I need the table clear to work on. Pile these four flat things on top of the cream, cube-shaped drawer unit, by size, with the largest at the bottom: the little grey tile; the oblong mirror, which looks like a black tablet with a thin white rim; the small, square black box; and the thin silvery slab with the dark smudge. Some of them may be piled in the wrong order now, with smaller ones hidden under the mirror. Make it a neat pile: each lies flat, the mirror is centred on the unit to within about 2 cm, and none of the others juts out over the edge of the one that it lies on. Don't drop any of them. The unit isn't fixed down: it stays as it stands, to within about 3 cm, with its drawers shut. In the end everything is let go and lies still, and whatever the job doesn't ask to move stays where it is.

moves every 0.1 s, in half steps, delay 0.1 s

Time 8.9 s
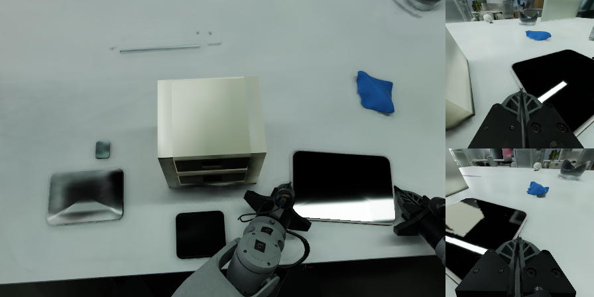C567 R605718313472554579594499534000e597656190 L544718317539554575588501453000e460665217

R459510490497492506500 L536494479497508494500
R459510490497492506500 L536494479497508494500
R459510490497490506500 L536494479497508494500
R459510490497490506500 L536494477497508494500
R460490496499490508500 L542476482499508492500
R459472504499490508500 L548456484501508490500
R454456502501490506500 L542442484501506490500
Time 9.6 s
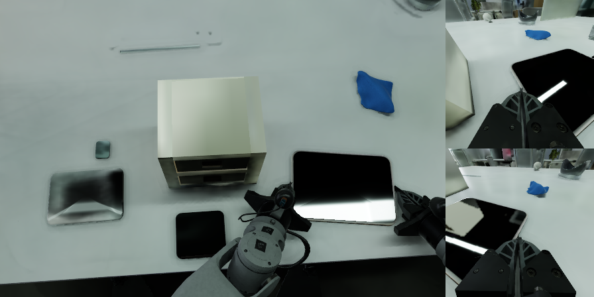C567 R606717313472555579594500533000e598656190 L545716317539554575588501453000e459665216

R448446497503490506500 L534436479499506490500
R445436491501488506500 L531428471499508490500
R445424489501488506500 L529418469499508490500
R443408487503488508500 L525404466499506490500
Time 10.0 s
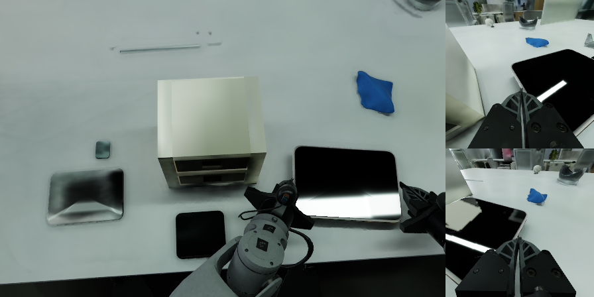C567 R604705313472555579594499534000e600654186 L543705316538554575588502453000e457666215

R441400483503486508500 L523394464499506490500
R439392484501484506500 L522390462497506490500
R435390484501484506500 L517390463497506490500
R429388487503484506500 L511388469499506490500
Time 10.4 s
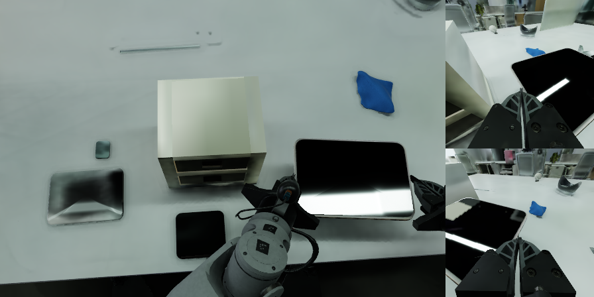C567 R601688310471555578594500535000e602651182 L540689312537555575589502454000e456667213

R423392489501484506500 L505390470499504490500
R408396496501484506500 L490396477499504490500
R398402501503484506500 L480404482497506490500e482494518
R385412510503482506500 L465418491497504490500e441480547
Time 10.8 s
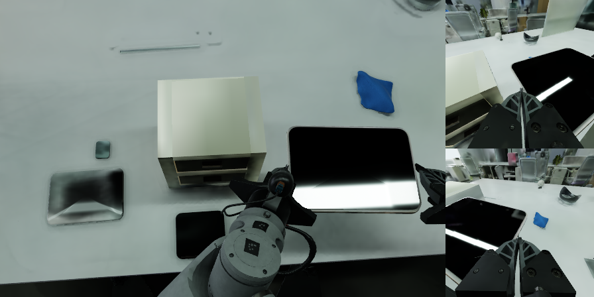C567 R593669310469555577593500537000e604649182 L533669310535555576590502457000e455666213

R374422513503482508500 L454426500501506492500
R362442518501482508500 L443440509503506494500
R356454519501482508500e501506558 L438452514501504494500e419466531
R352464521501482508500e496506564 L434466516498504496500e413462524
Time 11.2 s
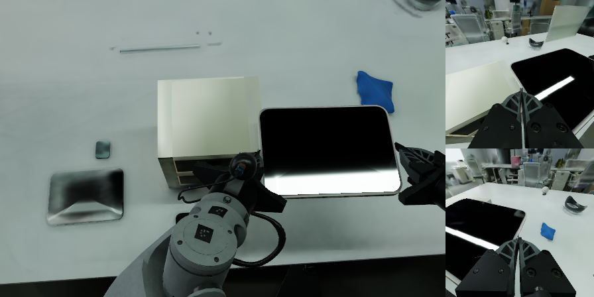C567 R576656317467554577592500539000e604651193 L515657314534554577591500459000e439661220

R352476519499480508500 L432472518500506496500
R352486521499482508500 L436482520501506494500
R353494523499482508500e502490570 L438492520499506492500
R354508521497482508500e487498571 L440504523497508492500e406438497
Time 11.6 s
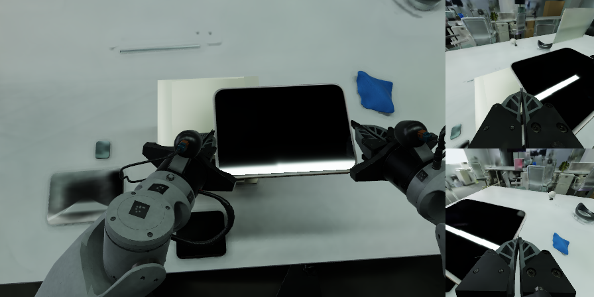C567 R558653324466554577591499541000e603652204 L498654321532553578592501461000e424654221

R354512521497482508500 L442512523499508494500e406428495
R358518517497482510500 L446520521498506498500
R370522514497484510500 L460526516496508496500
R387526510497484510500e478498542 L479526512499508492500e465466491
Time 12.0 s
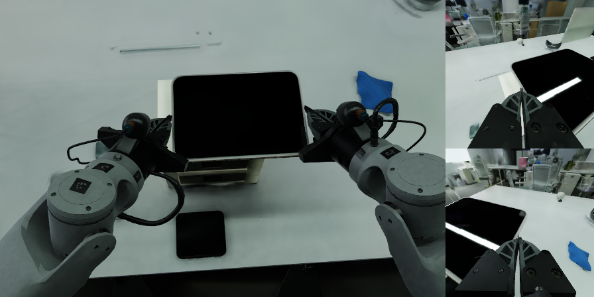C567 R540657333464554576590499543000e597653217 L479657329531553579593501463000e409643219

R395524504497484510500e493490537 L489524511499508492500e472470495
R416526494497486508500 L508526501497510494500
R423522491497486508500 L516520497499510494500
R437512484497486508500 L533508491499510492500
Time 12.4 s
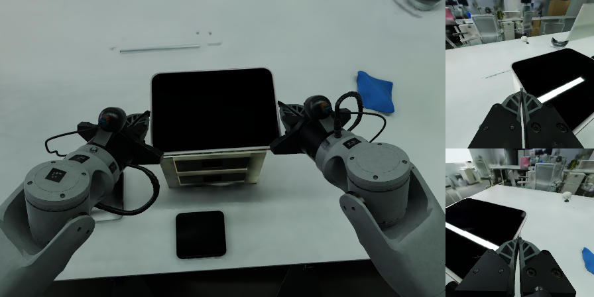C567 R530664338463554576590499544000e595652223 L469663334530553579593501464000e403638218

R446498479497486510500e503494506 L539500486499510492500
R450494477497488510500e504494504 L544496484499510490500
R450496477497488508500 L546496484499510490500
R450496477497488508500 L544496482499510492500
